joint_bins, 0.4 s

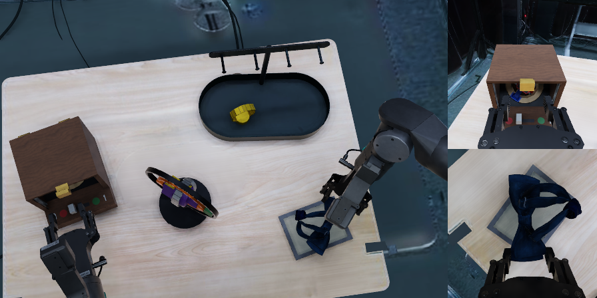R joints 84 60 -117 -94 2 -23 59, 302 -264 59, -24 25 -94, 63 77 4, 49. L joints 35 46 32 -127 -25 -10 60, 332 266 157, 94 23 -26, 24 -97 0, 48. Camera 120 -1 1121, 30 -4 -95, -13 -99 0

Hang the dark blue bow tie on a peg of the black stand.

125 153 136 136 124 108 84 24 128 128 128 128 128 128 128 171
